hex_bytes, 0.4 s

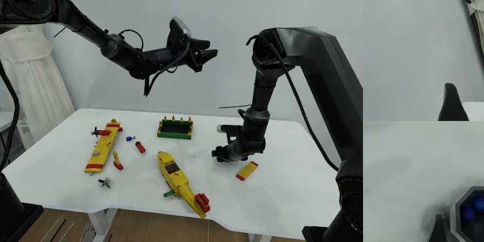R 173 490 544, -6 78 63, 100 1 8, 60. L 84 112 593, 92 -11 38, 39 37 -84, 40. Camera 511, 0 52 85, 100 0 0

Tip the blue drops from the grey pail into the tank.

80880084880080080062180080080080080080097E
